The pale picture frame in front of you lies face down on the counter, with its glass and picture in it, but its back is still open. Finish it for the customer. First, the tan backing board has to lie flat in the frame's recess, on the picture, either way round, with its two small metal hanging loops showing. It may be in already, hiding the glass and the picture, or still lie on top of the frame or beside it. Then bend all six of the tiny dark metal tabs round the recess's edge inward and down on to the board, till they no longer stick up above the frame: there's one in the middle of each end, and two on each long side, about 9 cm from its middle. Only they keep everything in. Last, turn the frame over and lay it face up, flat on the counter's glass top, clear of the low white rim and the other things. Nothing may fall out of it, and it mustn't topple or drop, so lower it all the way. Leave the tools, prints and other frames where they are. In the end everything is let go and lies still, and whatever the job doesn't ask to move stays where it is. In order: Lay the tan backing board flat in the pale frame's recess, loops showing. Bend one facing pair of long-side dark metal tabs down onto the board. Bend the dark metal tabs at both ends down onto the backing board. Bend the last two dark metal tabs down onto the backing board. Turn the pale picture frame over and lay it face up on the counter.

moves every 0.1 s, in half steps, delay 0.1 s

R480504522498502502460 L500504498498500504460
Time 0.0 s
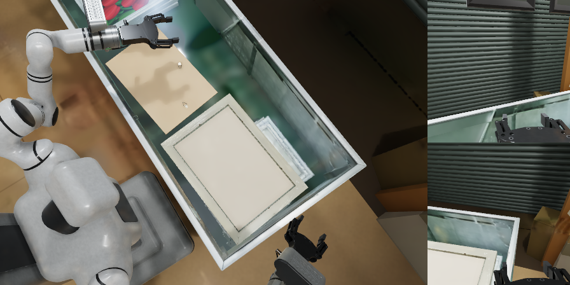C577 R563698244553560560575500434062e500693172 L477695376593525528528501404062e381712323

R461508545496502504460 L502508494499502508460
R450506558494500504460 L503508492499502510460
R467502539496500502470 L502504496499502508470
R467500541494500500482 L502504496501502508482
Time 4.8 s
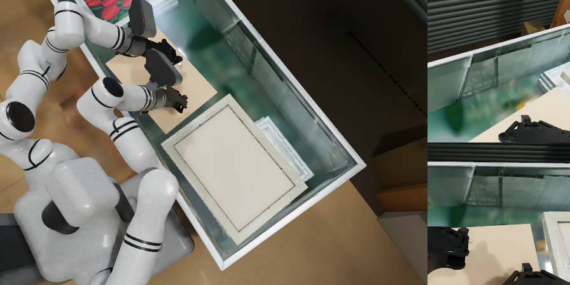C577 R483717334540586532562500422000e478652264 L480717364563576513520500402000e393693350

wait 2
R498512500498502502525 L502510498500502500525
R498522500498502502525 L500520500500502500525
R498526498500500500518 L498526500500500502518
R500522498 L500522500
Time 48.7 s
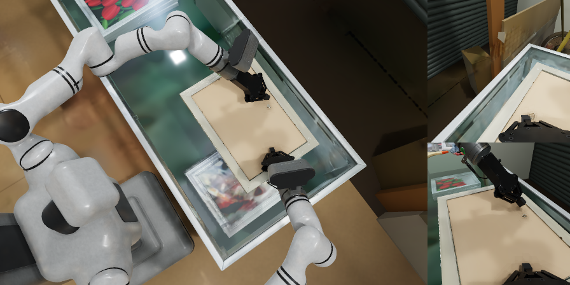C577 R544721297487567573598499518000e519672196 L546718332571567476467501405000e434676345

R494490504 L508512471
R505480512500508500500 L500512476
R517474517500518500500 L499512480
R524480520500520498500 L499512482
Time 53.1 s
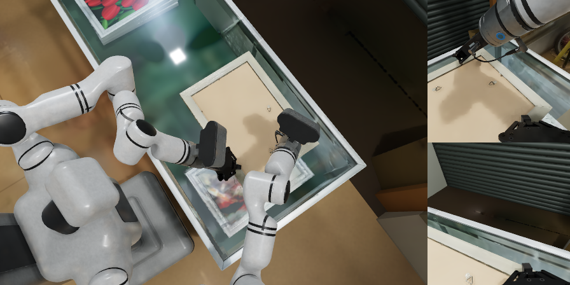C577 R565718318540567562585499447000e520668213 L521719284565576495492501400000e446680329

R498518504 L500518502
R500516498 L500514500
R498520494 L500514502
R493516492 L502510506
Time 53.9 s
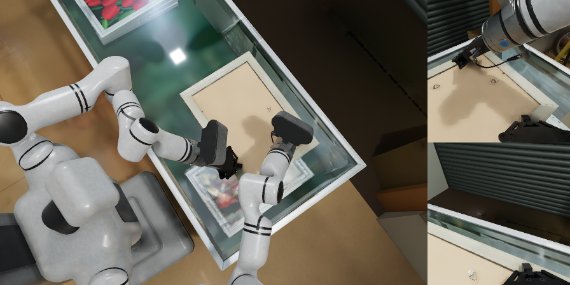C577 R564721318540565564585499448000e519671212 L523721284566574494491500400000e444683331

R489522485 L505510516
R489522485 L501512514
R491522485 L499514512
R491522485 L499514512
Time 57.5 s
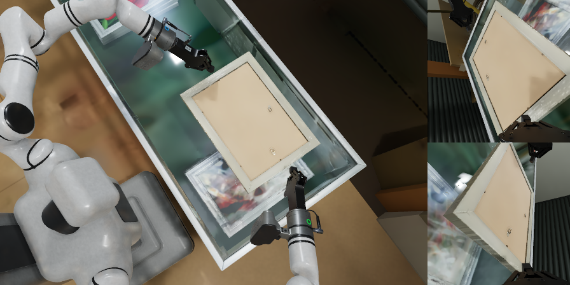C577 R557713281508552585519415550000e512674174 L503713357575561474440579511000e392673359

R497504482494474478500 L492502533519524491500
R497506488494472476500 L495504516519526491500
R500504494496472476500 L499506510519526493500
R498506498496474476500 L502506502521526492500
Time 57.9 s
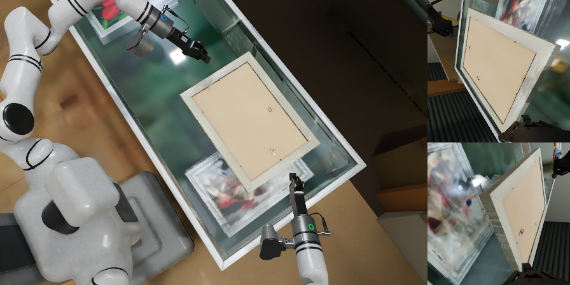C577 R556714278501554584495416554000e513674177 L501715362574561470448579532000e396674359

R498506502496474476500 L504504500521526490500
R498512502496472476500 L504508498521526490500
R498514504496472476500 L504512496521526490500
R495518508494474476500 L505518492521526490500
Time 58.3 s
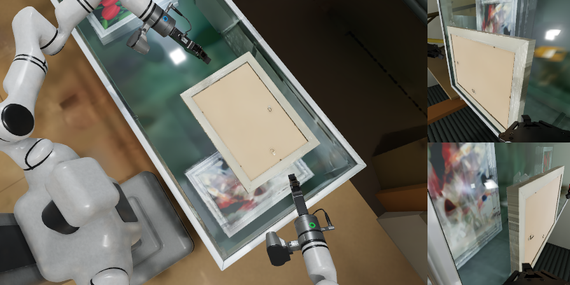C577 R556717278495557582468421553000e516673183 L501717362571561466462575554000e400674359

R495520508494476478500 L507520491519524493500
R494514506497484486500 L506512494512516495500
R496512504497490490500 L506510494508510495500
R496514504497490490500 L506510494508510495500
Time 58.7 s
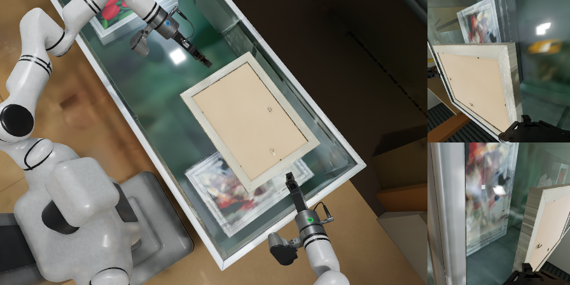C577 R555720280491561579449429549000e518673188 L502720360569562463475568569000e404674358

R496516504497490492500 L506512496508508497500
R494514504499490492500 L506512496508508497500
R494512504499492492500 L506512496508510495500
R496512504498492494500 L506510496506508498500
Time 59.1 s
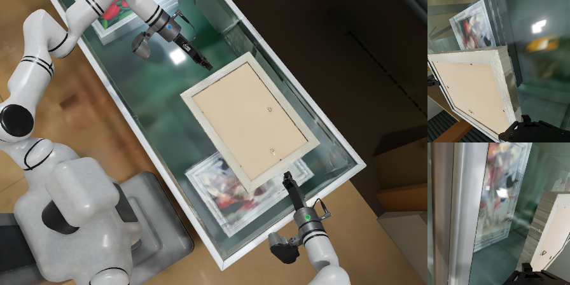C577 R554723280489562578441433546000e518673190 L503723360568563462482565574000e406675358

R498508502498494496500 L502504496
hold
hold
hold
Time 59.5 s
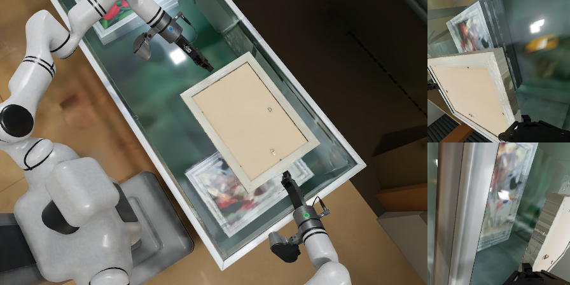C577 R554724281489563577439435545000e518673191 L503724359567563461483564575000e406675358

hold
R500498506 L505498492
R499496514 L511496483502500498500
R497496514 L509498485
R497498508 L505502490
R489492511504496502500 L505496486498502498500
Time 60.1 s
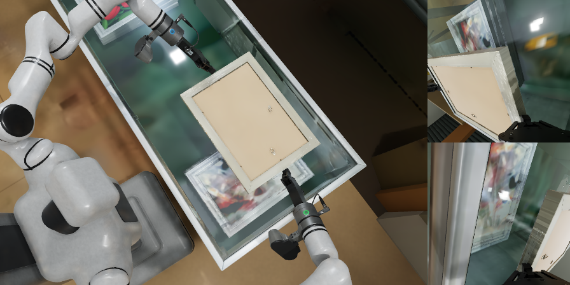C577 R554724282489564576439435545000e519673192 L505723357568563463483563576000e406676358

R481484517506494504500 L508488477494504496500
R474478524508494505500 L510482467492506495500
R468472528510492505500 L513476457491508493500
R470468528515494507500 L513472459489508491500
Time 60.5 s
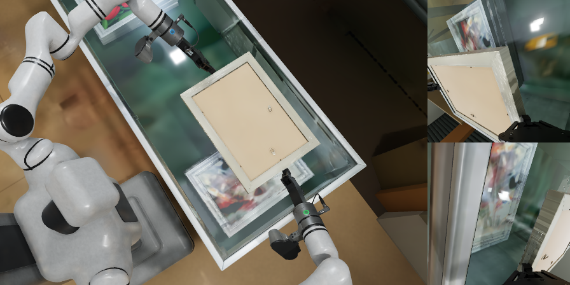C577 R554724282488563576439435545000e519673193 L505723357568563462483564575000e406677357

R470464528517494509500 L515468461485508489500
R468458524523494514500 L511460461477506486500
R465452519528494520500 L507452459473506482500
R459446509530496526500 L495446454465506483500
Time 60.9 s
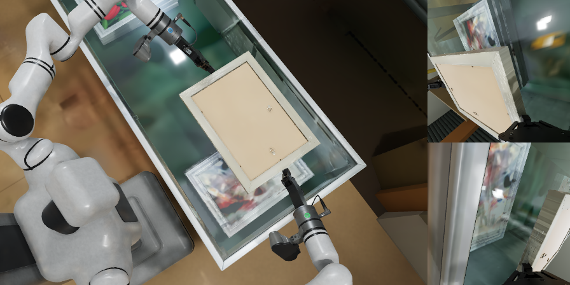C577 R553722282486557581442429540000e518675192 L504721356571557458486569571000e405678357

R452438504530498530500 L486444451461504485500
R452436500527500534500 L482440451457500489500
R452438498521502539500 L480442451456500495500
R452440496517502539500 L480444453458500499500
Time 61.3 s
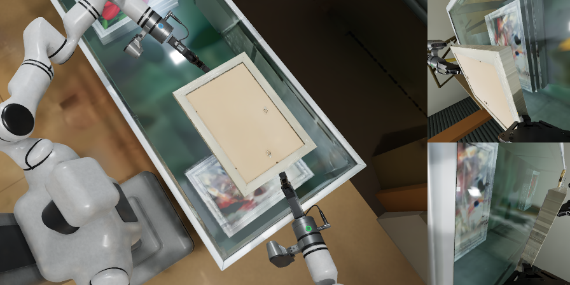C577 R549715279480542588460414532000e516678189 L500714353575542449487585552000e402680356

R451442494515500537500 L481444455458500503500
R453440493513500537500 L478446453460502505500
R453440491511500537500 L476446454462504505500
R451442490511498537500 L474444454462504505500
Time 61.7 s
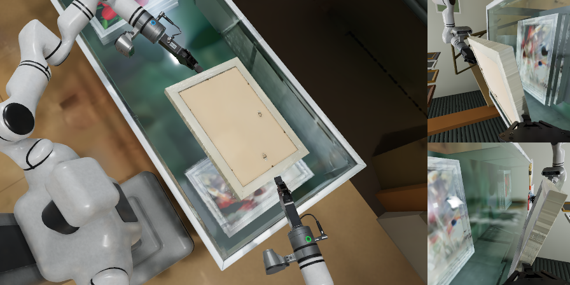C577 R543706275476530592492405529000e514680183 L495706349576531443478595522000e398682356

R449444488509498535500 L472446454462504507500
R451444488505498536500 L473448456465504509500
R453444489505496536500 L473448456465504511500
R457448491501496534500 L477448460467504515500
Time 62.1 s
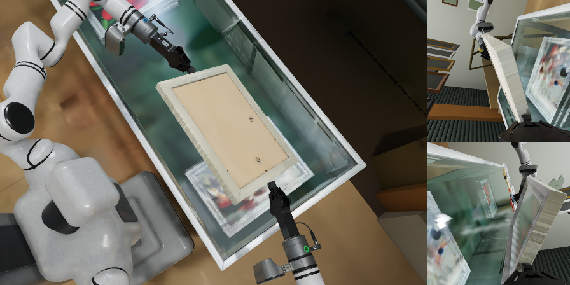C577 R538699271473522594520406528000e511681177 L490699345576523439468595495000e393683356

R457450491499496534500 L477452462469504516500
R462452495496498532500 L481456465471504516500
R466458497494498533500 L485462467473504518500
R472464500494498533500 L490468471473504520500
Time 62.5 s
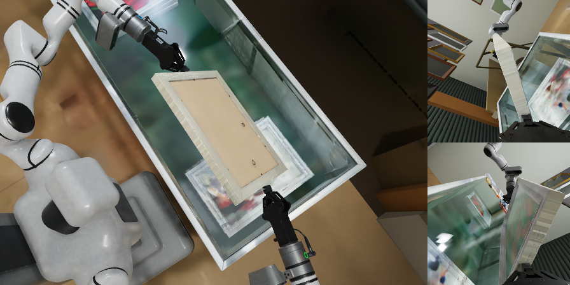C577 R534693269471521593545417532000e510680174 L487693342575521437453584473000e390681356

R474470504493498535500 L494470474471504520500
R478472506493498535500 L496472476471502518500e512496503
R481470507494500533500e502498504 L498472478471502518500e512498501
R480472505494500533500e502500504 L500476478471502520500
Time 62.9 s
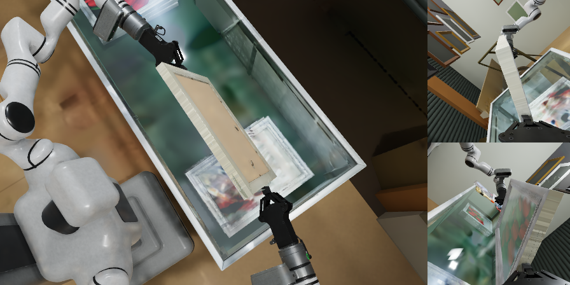C577 R533690268470521593564432536000e510678172 L486690341574521436442570457000e390679357

R478478506494498533500 L501478480473500520500
R478480506492498533500 L501474480473500518500
R481476507492500533500 L499476480471500518500
R481476507494500533500 L499478480471500518500
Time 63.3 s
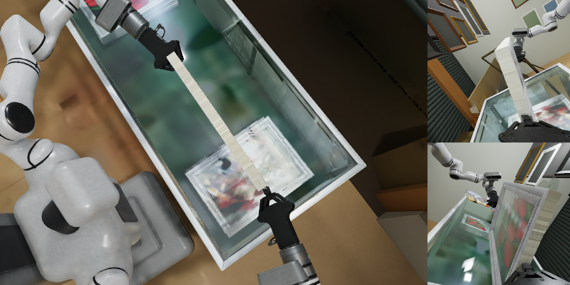C577 R534689268469521593583457537000e510676172 L486689341573522435433545440000e390678357

R479478508494500533500 L501478480471500518500
R479482508493500535500 L501482480471500520500
R478484506493500535500 L501484480473498520500
R479486508494500533500 L501484480473498518500
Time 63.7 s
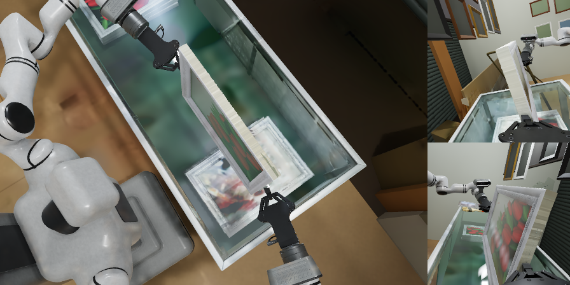C577 R534689268469521593592484534000e510675171 L486689341573522435432519429000e390677358

R479486508494500533500 L498486478471500518500
R477488508493500535500 L498490478471500520500
R477488508495500535500 L501490480471500520500
R475490508495500535500e498508502 L501490480471500518500e508508497
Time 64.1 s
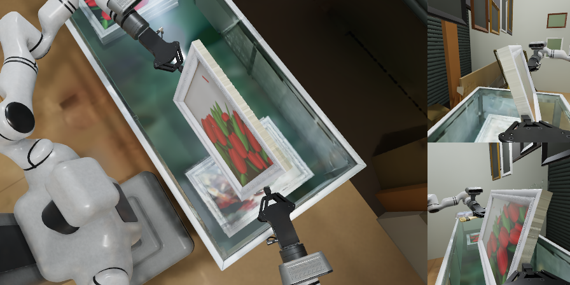C577 R534690268470521593595507529000e510674171 L486690341573522435434495425000e389676358

R475492508495500535500 L500492478471500518500e506510498
R477494508494500533500 L500496476471500520500
R477496508493500535500 L498498476471498520500
R475494508495500535500 L498498478471498518500
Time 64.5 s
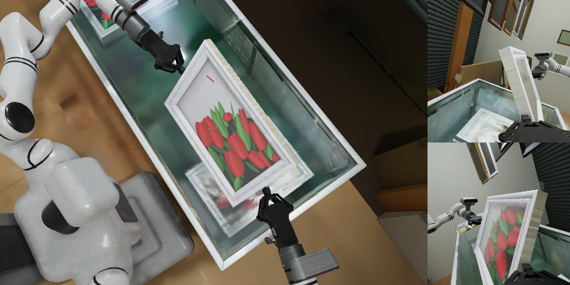C577 R534692268470521593592534522000e509675170 L486692341573522435442468425000e389677358

R475496508495500535500 L498500476471500518500
R475504508495500535500 L500504476471498520500
R475506510494500533500 L500508476469498520500
R475512510490502533500 L498514474471498520500
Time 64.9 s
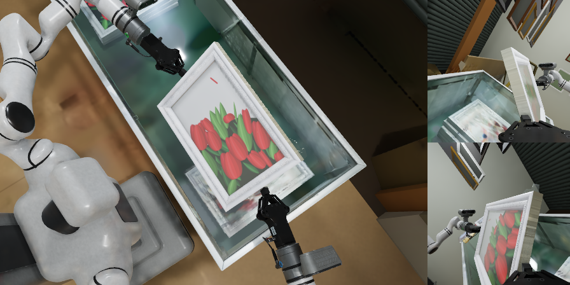C577 R533696268471521593581557513000e509675169 L486696341573522436455445430000e388677357

R475514510490502533500 L500518474474498522500
R473516508488502531500e494510498 L500520474478496524500
R475518510486504529500 L500520472480496524500
R471524512484504527500 L498524472484496525500e490506497
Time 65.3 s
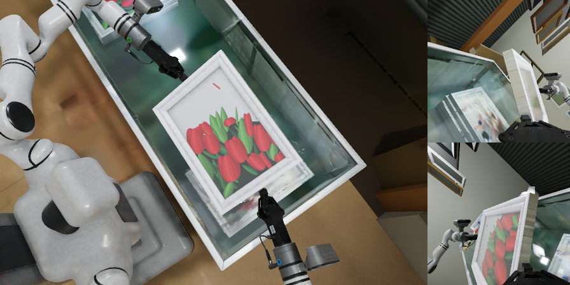C577 R533704268473526593566575498000e508676168 L486704341574527438475426438000e386678357

R469526512480504526500 L500526470484494527500
R471526512478506522500 L502524468488494527500
R469526514479506520500 L501528466490494527500
R465528517477504508500 L503526466502496524500
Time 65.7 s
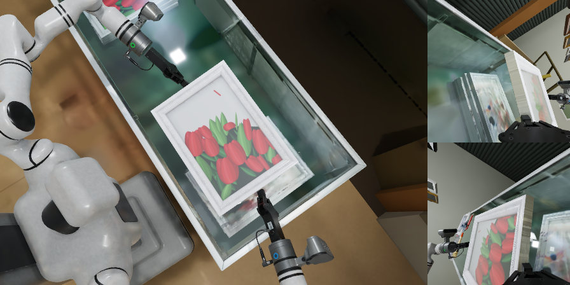C577 R534715268478541588549583473000e507672166 L486716341572542445504418443000e382676357

R465528519474502500500 L505526465510498523500
R467512518480496496500 L505510465513502517500
R469500520483494493500 L509500463515506511500
R472488524492494495500 L511488465508508503500
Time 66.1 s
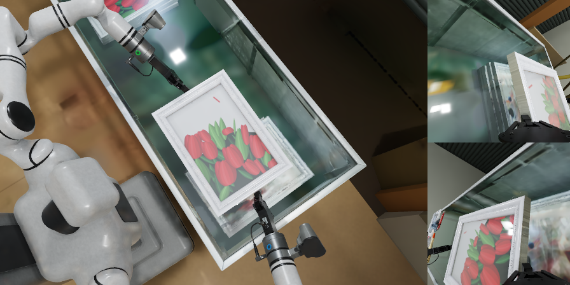C577 R533724267484559579549574455000e508666164 L485724342566559454520426435000e381671358

R470484522498492496500 L511482465502508500500
R477490514500494500500 L506490475500506500500
R486496505500496500500 L501496486502504500500
R484496507 L501496484
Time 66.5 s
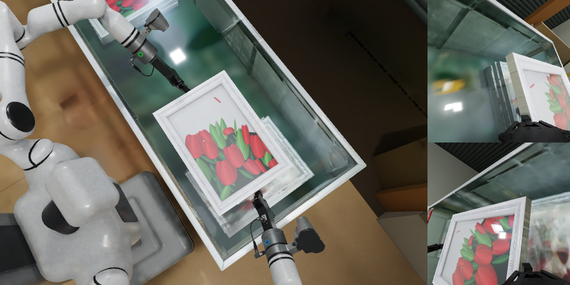C577 R534725267487564576553569451000e509661165 L485725342564564458522432430000e382667359

R492498501500498500500 L498498494500502500500
R500498496 L496500502
R502498496500498500500 L496500504
R513490485 L491492517
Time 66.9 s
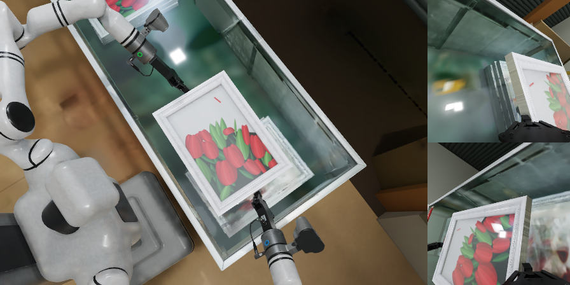C577 R534725267486564575554569451000e509661165 L485725342563564457521432430000e381667359

R518480475 L484482525
R515486481 L490486521
R506496494 L497496510
hold
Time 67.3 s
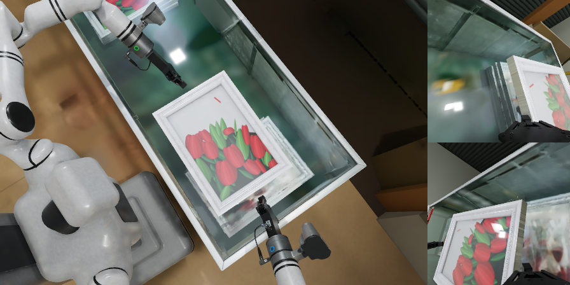C577 R536723264486564575554569451000e508659164 L483723345564564457521431430000e381665359

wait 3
R509474487500502500540 L491476513502500500540
R516452475500502500540 L484454525502500500540
R526446466500502498540 L481444536502498500540
R525450462498500498532 L477448538502498500533
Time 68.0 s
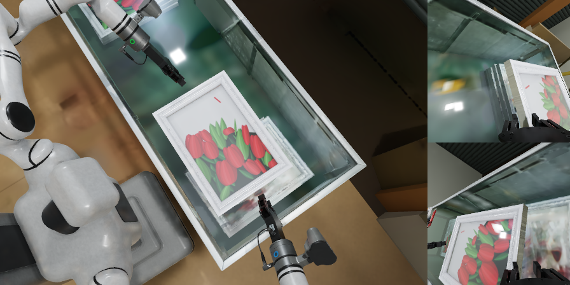C577 R538715260487564576554569451042e508656163 L480715349564564457522432430041e380662359

R527452460498500500520 L475452540502500500520
R527452462500500500509 L475454542500500500509
R516472479 L486472527
R506492494 L497490510
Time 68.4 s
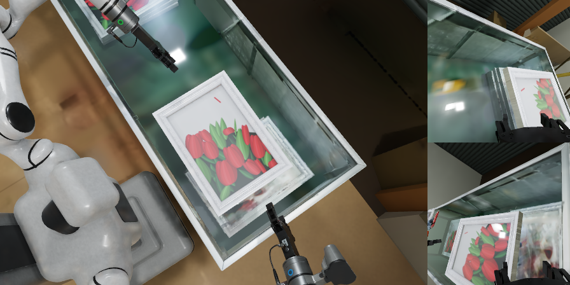C577 R543707253487564575554569451061e508652163 L476707356564564457521432430061e380657360

hold
hold
hold
hold
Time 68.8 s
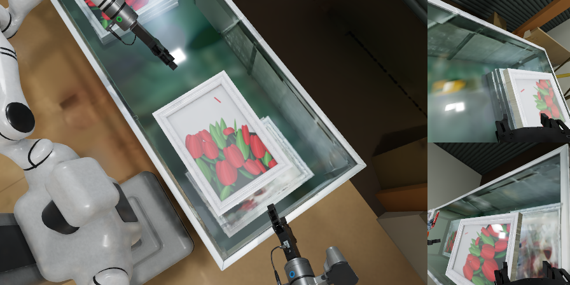C577 R543707252487564575554569451061e508651163 L475707356564564457521432430061e380657360

hold
hold
hold
hold
